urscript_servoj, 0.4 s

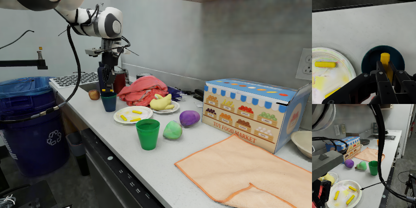R joints 23 34 14 -78 0 103 45, 540 406 115, -22 3 -98, 17 98 0, 12. Camera 163 -340 351, 63 68 -37, 73 -69 -2
servoj([0.4045, 0.5984, 0.2515, -1.3666, 0.0078, 1.7892, 0.7896])
rq_move(219)

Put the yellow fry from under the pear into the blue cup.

servoj([0.4049, 0.6243, 0.2484, -1.4158, 0.0008, 1.8714, 0.7868])
rq_move(255)
